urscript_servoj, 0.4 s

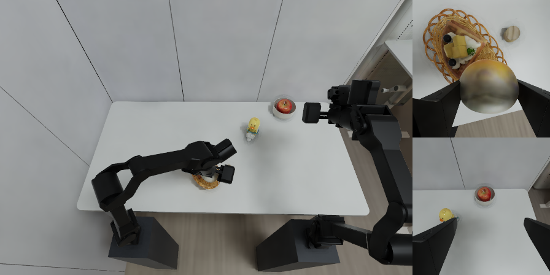R joints -1 70 74 -45 -2 0, 351 -331 341, 77 2 -64, 0 -100 -3, 82. L joints -57 100 70 -49 -10 -41, 217 48 121, 25 -7 -97, -26 -97 0, 58. Camera -136 36 908, 55 3 -83, 2 -100 -2
servoj([-0.0130, 1.2156, 1.2948, -0.7781, -0.0289, 0.0081]) # right
rq_move(12) # right
servoj([-0.9939, 1.7520, 1.2266, -0.8518, -0.1689, -0.7204]) # left
rq_move(84) # left

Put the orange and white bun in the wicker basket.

rq_move(10) # right
servoj([-0.9991, 1.7723, 1.1826, -0.7902, -0.1740, -0.7300]) # left
rq_move(155) # left
